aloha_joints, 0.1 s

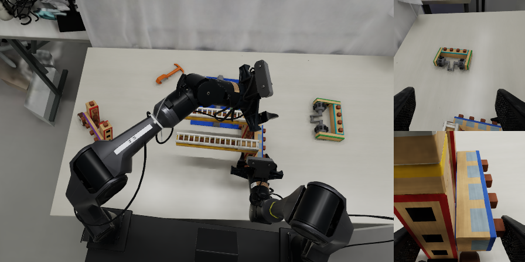R joints 65 108 -18 66 -58 -4, 266 -143 75, 87 2 -48, 2 -100 -1, 74. L joints -43 105 -102 -35 44 54, 325 -121 351, 29 -79 -54, -96 -23 -18, 78. Camera -38 35 950, 39 3 -92, 11 -99 2
[-0.749, 1.831, -1.788, -0.611, 0.765, 0.944, 0.78, 1.136, 1.882, -0.315, 1.152, -1.016, -0.075, 0.75]

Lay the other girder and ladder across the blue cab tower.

[-0.727, 1.781, -1.659, -0.756, 0.570, 0.915, 0.79, 1.136, 1.882, -0.315, 1.152, -1.016, -0.075, 0.34]
